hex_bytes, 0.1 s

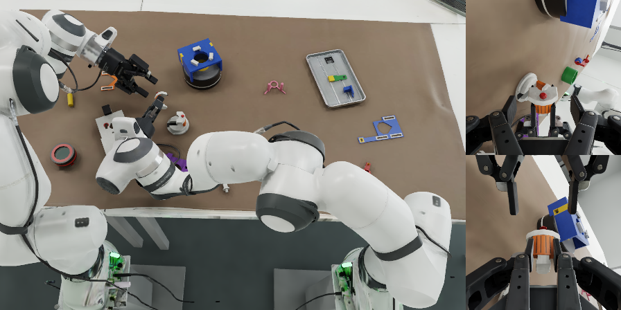R -218 951 654, 24 26 93, 55 -83 9, 26. L -244 939 698, 80 48 -35, 54 -83 9, 69. Camera 1031, 2 90 44, 100 -2 0

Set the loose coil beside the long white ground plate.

800800800800800800FFD8047FC8358128047F6367
